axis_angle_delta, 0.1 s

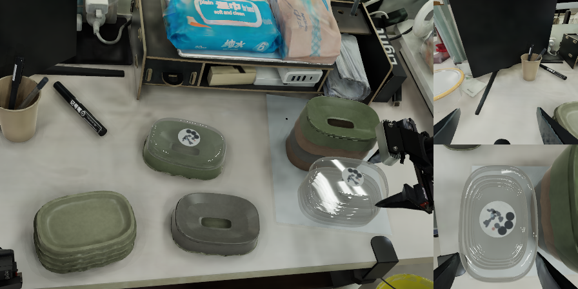R 347 -323 79, 12 49 -86, 98 -18 3, 82. L 244 328 142, 98 13 -13, 12 -99 -4, 88. Camera -105 192 772, 59 -27 -76, -17 -96 21

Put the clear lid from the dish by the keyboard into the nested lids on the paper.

right position: -0.2 0.0 -0.1; rotation: 0.92 0.39 -0.01 1.5; gripper: 7.1
left position: 0.0 0.0 0.0; rotation: -0.26 -0.60 -0.76 0.1
